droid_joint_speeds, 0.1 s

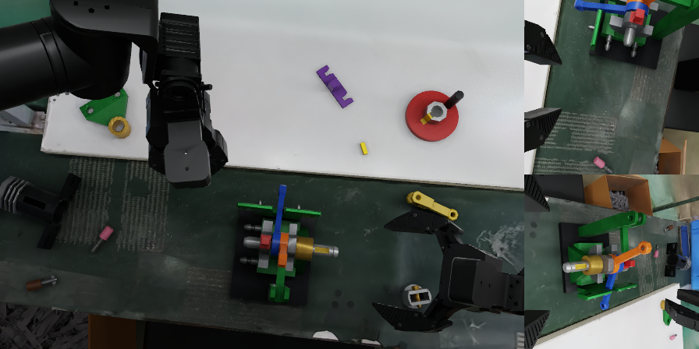R joints 47 -49 -29 -154 -16 36 67, 230 -155 114, 7 70 -71, 99 -10 0, 108. L joints -111 38 -121 -99 17 -26 -77, 350 130 126, -24 0 -97, -17 98 4, 54. Camera 203 9 893, 18 2 -98, 9 -100 0

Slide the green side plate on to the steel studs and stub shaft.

[0.00, 0.00, 0.00, 0.00, 0.00, 0.00, 0.00, 0.00, -0.19, 0.40, -0.12, -0.42, -0.51, 0.30, 0.20, 0.49]
